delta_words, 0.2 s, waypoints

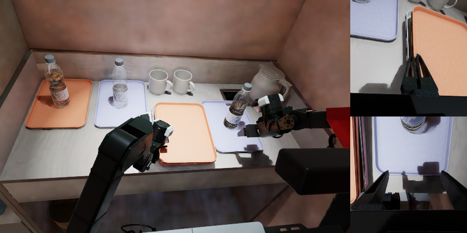R 377 607 546, -8 86 50, 99 0 16, 89. L 20 656 562, 4 48 88, 95 -29 12, 1. Camera 719, 10 71 70, 99 -14 0

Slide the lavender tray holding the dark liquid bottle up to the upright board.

R right 3 down 35 near 30 tipnear 6 cw 1 tipright 1 open 1 L right 0 tipaway 0 close 1
